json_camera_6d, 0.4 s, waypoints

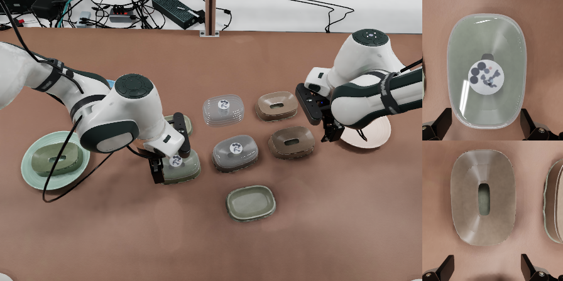R 333 -35 895, 0 51 86, -25 -83 50, 88. L -154 76 846, -1 51 86, 22 84 -50, 88. Camera 802, 1 -51 -86
{"right": {"position": [0.333, -0.035, 0.895], "rotation": [-0.969, 0.214, -0.127, -0.249, -0.832, 0.496], "gripper": 0.088}, "left": {"position": [-0.154, 0.076, 0.846], "rotation": [0.976, -0.181, 0.121, 0.217, 0.839, -0.499], "gripper": 0.088}}

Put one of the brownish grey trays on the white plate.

{"right": {"position": [0.332, -0.034, 0.893], "rotation": [-0.967, 0.213, -0.139, -0.254, -0.833, 0.491], "gripper": 0.088}, "left": {"position": [-0.155, 0.079, 0.846], "rotation": [0.976, -0.181, 0.121, 0.217, 0.838, -0.500], "gripper": 0.088}}
